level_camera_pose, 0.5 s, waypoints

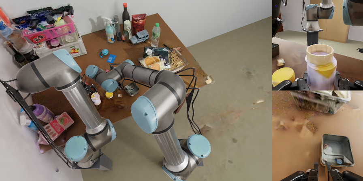R -105 989 595, 46 86 20, 60 -14 -79, 18. L -282 1011 500, 76 37 -53, -57 0 -82, 52. Camera 1055, 0 87 49, 100 0 0
R474747399546586520560486421018 L430753375576537447443500418052

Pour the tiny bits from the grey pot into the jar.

R479744403558576528554489416018 L430753375576537447443500418013
